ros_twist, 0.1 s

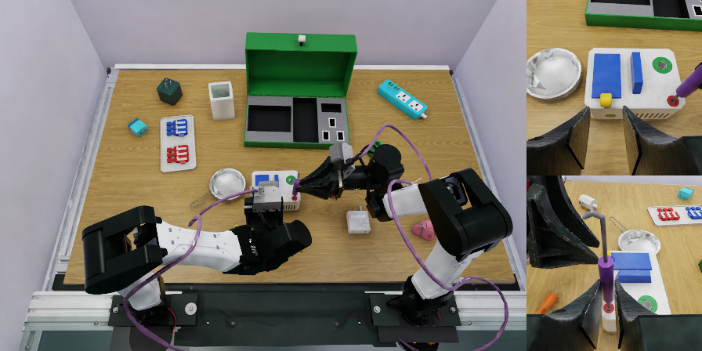R 261 -40 137, -3 100 1, 100 3 3, 12. L 234 49 100, 97 5 -25, 5 -100 1, 33. Camera -172 50 947, 49 0 -87, 0 -100 0

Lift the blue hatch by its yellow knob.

right_twist: {linear: {x: 0.007, y: -0.004, z: -0.034}, angular: {x: 0.00, y: 0.00, z: 0.00}}
right_gripper: {position: 0.000}
left_twist: {linear: {x: 0.020, y: 0.002, z: -0.005}, angular: {x: 0.00, y: 0.00, z: 0.00}}
left_gripper: {position: 0.032}
